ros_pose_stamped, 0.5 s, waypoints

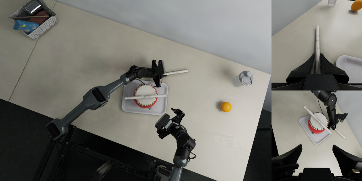R 265 -206 192, 38 44 -81, 91 -36 23, 100. L 529 -120 11, 38 -64 -66, -86 -51 0, 14. Camera 120 -106 1387, 18 8 -98, 37 -93 0
right_pose: {position: {x: 0.2648, y: -0.2061, z: 0.1921}, orientation: {x: -0.767, y: -0.563, z: -0.299, w: 0.069}}
right_gripper: {position: 0.1004}
left_pose: {position: {x: 0.5291, y: -0.1204, z: 0.0114}, orientation: {x: 0.794, y: -0.449, z: 0.356, w: 0.204}}
left_gripper: {position: 0.0136}

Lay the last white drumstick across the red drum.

right_pose: {position: {x: 0.2648, y: -0.2061, z: 0.1922}, orientation: {x: -0.767, y: -0.564, z: -0.299, w: 0.068}}
left_pose: {position: {x: 0.5242, y: -0.1194, z: 0.0516}, orientation: {x: 0.795, y: -0.448, z: 0.354, w: 0.204}}
left_gripper: {position: 0.0080}
